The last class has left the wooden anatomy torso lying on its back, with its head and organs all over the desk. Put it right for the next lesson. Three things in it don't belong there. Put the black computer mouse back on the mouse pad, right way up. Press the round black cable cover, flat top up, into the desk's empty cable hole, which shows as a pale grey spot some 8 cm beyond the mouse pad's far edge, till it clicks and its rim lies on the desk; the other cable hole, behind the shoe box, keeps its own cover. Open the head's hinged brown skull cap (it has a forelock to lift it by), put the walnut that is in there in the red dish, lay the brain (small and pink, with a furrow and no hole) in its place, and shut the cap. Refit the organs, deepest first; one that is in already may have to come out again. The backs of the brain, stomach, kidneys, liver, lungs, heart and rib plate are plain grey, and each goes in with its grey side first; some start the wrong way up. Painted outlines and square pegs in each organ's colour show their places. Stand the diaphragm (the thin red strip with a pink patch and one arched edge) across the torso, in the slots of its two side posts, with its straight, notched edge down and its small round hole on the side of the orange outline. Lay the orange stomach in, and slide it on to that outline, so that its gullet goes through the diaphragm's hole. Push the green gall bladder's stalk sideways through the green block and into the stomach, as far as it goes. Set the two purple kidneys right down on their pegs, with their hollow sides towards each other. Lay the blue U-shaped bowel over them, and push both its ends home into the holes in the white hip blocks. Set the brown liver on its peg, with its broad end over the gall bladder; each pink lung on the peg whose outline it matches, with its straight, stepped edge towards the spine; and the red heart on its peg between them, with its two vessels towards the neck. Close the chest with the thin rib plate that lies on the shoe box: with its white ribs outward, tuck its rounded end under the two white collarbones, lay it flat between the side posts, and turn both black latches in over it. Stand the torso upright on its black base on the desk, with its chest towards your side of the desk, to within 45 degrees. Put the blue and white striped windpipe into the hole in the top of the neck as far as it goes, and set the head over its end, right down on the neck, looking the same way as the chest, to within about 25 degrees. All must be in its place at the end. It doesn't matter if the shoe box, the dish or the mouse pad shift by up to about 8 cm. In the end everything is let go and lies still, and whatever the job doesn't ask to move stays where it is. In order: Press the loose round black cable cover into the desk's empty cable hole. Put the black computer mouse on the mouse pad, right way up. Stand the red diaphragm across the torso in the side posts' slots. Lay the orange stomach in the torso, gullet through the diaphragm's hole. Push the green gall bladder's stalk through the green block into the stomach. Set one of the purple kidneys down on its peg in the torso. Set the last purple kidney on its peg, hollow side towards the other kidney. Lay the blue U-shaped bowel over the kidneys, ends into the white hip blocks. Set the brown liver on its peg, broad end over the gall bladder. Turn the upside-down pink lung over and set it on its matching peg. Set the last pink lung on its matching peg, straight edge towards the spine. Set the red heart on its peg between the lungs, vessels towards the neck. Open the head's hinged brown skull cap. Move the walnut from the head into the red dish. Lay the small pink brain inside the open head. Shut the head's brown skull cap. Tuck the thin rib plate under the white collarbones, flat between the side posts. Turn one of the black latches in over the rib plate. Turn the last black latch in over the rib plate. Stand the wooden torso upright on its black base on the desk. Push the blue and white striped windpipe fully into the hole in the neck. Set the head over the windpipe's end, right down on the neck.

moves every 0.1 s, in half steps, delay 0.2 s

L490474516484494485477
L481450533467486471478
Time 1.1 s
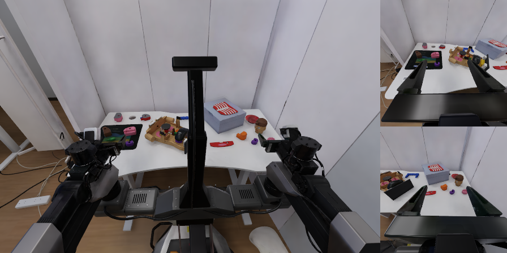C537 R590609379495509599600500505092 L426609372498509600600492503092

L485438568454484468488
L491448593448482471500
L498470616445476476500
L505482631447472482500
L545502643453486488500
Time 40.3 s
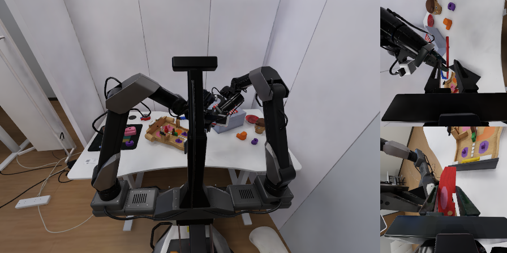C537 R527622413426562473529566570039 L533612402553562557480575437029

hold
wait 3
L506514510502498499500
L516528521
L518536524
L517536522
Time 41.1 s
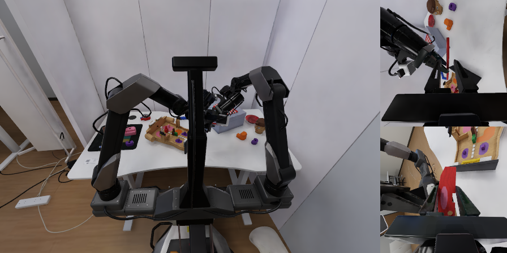C537 R527621414426561473529566570039 L534612403554561558482576438029

L516526518
L514518517
L511514512
L508512509
L507510508
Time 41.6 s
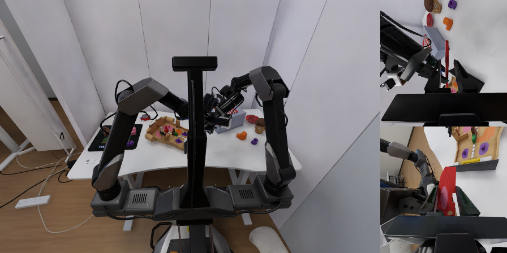C537 R527621413426561473529566570039 L538618408553562558481575437028

L505508506
L504504505
hold
L503500500500498500471
L500500500500498500471
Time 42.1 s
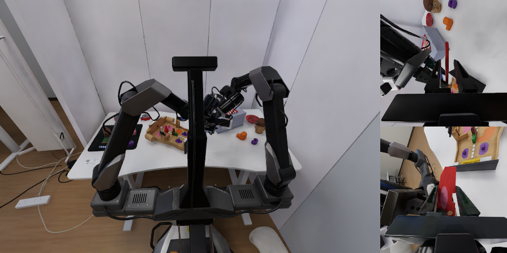C537 R527621413426561473529566570039 L539620409553562558481575437028

L502500499500500500486
L500500497500500500495
L499502498500500500495
L499502498500500500495
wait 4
R500500500500500500514
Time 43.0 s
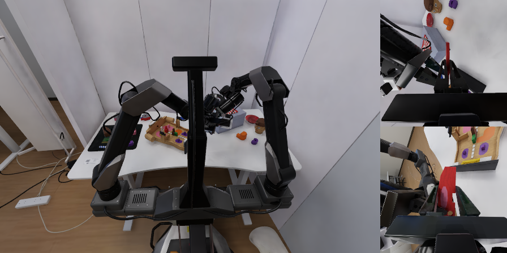C537 R527621414426561473529566570039 L539620409553562558481576437006

R500498500500500500514
R500498500500500500510
hold
hold
hold
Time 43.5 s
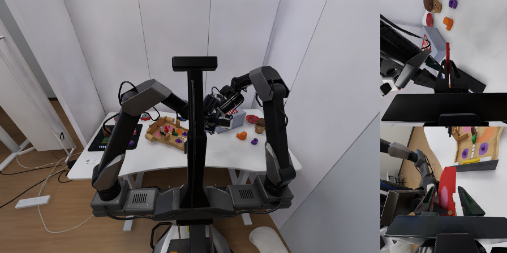C537 R527621414426561473529565570051 L539620409553562558481576437006

hold
R518488508
R536476514
R547470523
R547470523
R529484515
R509496508
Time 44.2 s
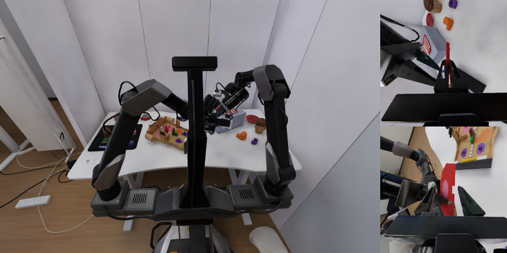C537 R533616415426561473528565570051 L539620409553562558481576437006

R501504502
R501504502
R501504502
hold
hold
hold
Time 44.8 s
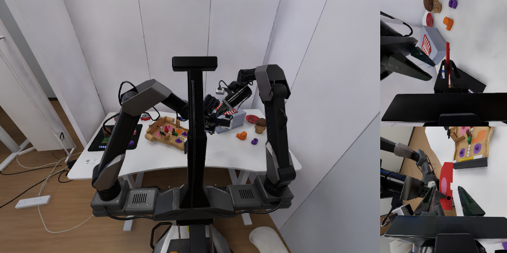C537 R535614417425561474529565570051 L539620409553562558481576437006

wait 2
R534504505511516488500
R569508512520530474500
R593502509528542471500 L484508530486486499495
R597500508529546472500 L467516560472472498495
R599504498527550474500 L447516591465458496495
R598504497529550475500 L432520602462452496495
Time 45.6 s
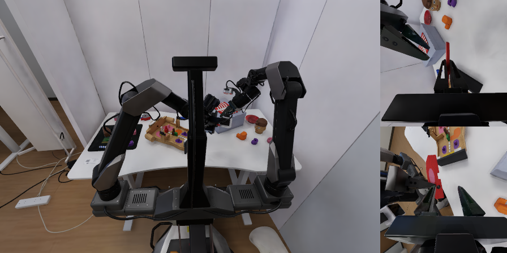C537 R548616420434575498553549569051 L537621411550565557485571431006

R596502488527550476500 L420522597462450496495
R595502484527552479500 L413522589462448496495
R592500478528554481500 L408520577463448497495
R591500474528554484500 L406518571465448496495
R585498466528554486500 L401520560466448495495
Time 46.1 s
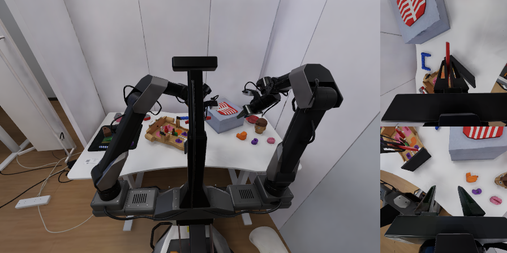C537 R573617419460582542587520545051 L520625430532582548522543412006

R583498462529554488500 L397522555468446494495
R569498461528546489500 L396522545469444495495
R559498462525540492500 L397522540471444494495
R545500469517530496500 L401526533472446492495
R536500474514524498500 L402530530473446494495
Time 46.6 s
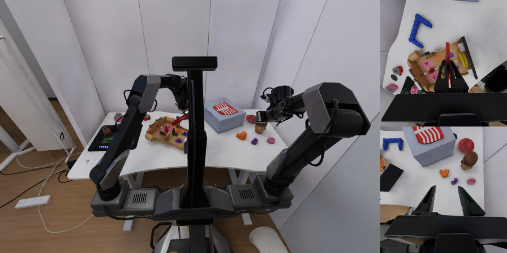C537 R593616412495571571600503505051 L497629441518593533563515424006

R519500486509514498500 L423534527482458494495
R506502492502506499500 L444538525489470494495
L469536516496482495495
L481532509499490498495
L491524502
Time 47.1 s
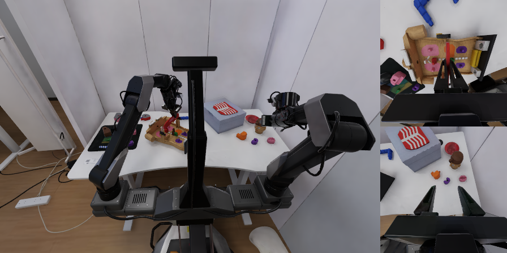C537 R598617408506565576600500491051 L480636447514596524587500450006

L496516501
L497510500
L497510500
L497506500
hold
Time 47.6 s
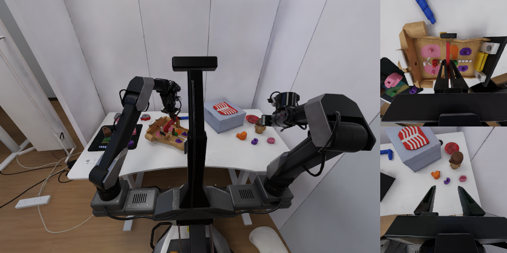C537 R598616408506565576600501491051 L479642448514596523588499452006

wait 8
L499502498498500501495
L495506497497500503495
L496508498
L497506500
L499504498
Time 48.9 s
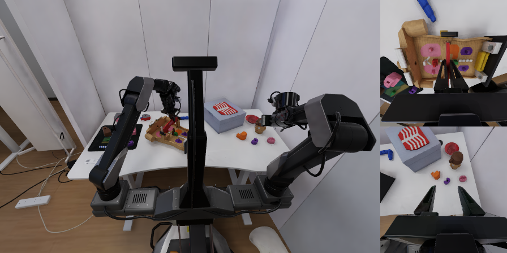C537 R598616408506565576600501491051 L478643448513596523588499453006

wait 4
L501502502
L504504502
L504506502
L504506502
L504506502
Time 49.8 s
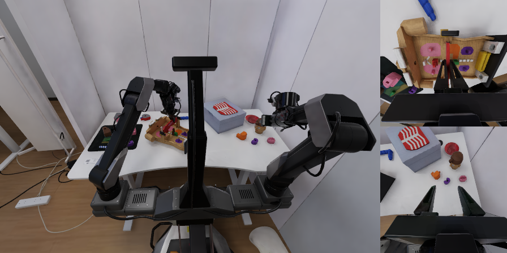C537 R598616408506565576600501491051 L478644447513597522588499453006

L503506500
L502508499
L502510499
L502516499
L502522499
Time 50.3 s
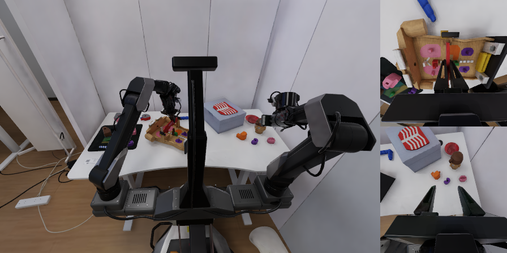C537 R598616408506565576600501491051 L478644448513596523588499453006

L500500500
L500500500500500500495
L500504500
hold
hold
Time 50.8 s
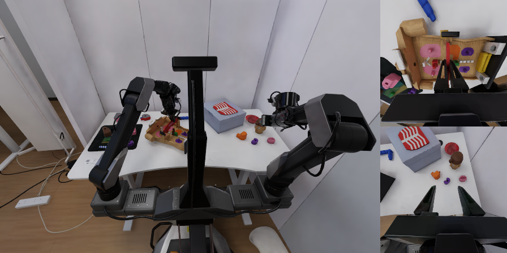C537 R598616408506565576600501491051 L478645448513596523588499453006

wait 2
L502494499
L503488497
L503486497
L504486499500502500495
L504488499
L506492500
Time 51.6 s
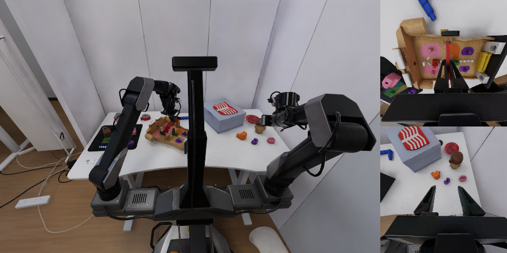C537 R598616408506565576600501491051 L478644447513597522588499453006

L506496500
L506496500
L506498500
L504498499
L504500499
